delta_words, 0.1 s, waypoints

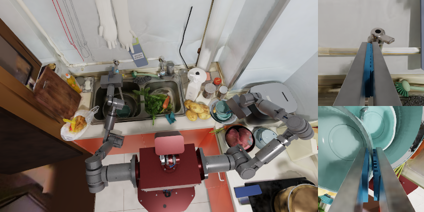R 467 1082 523, -16 97 17, 55 23 -80, 4. L -350 970 827, -8 13 99, 100 -1 8, 0. Camera 1408, -1 88 47, 100 1 0

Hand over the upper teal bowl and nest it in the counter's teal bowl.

R right 16 down 12 near 4 cw 2 close 4 L left 1 down 7 away 22 tipaway 0
